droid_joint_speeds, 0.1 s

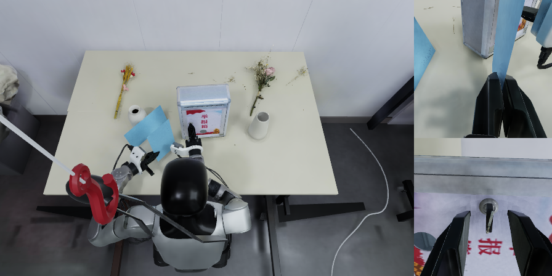R joints -41 -5 49 -2 -85 51 23, 378 9 134, 99 16 -2, 1 2 100, 31. L joints 0 53 9 -25 -49 20 -29, 285 143 103, 70 -66 -25, -68 -73 4, 2. Camera -137 -42 1019, 47 -1 -88, 0 -100 1

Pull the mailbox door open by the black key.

[0.00, 0.00, 0.00, 0.00, 0.01, 0.00, 0.00, 0.61, 0.00, 0.00, 0.00, 0.00, 0.00, 0.00, 0.00, 1.00]
